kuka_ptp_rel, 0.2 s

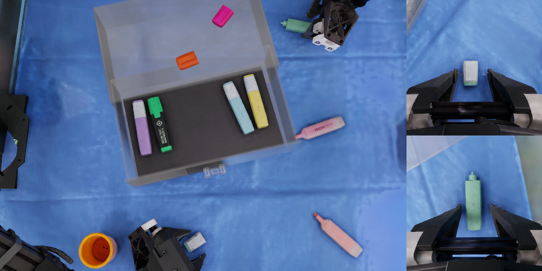R joints -53 14 40 43 22 -77, 258 -189 16, 9 43 -90, 97 -23 -1, 43. L joints -42 30 18 65 51 -124, -190 45 17, 40 -59 -70, -83 -56 0, 43. Camera -166 1 782, 23 3 -97, 1 -100 -3

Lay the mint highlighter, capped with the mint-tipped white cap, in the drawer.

R: PTP_REL {A1 0.25, A2 0.03, A3 0.25, A4 0.62, A5 -0.63, A6 -0.55}
R: GRIP(0.0)
L: PTP_REL {A1 -0.04, A2 -0.16, A3 0.23, A4 0.15, A5 -0.17, A6 0.05}
L: GRIP(0.0)
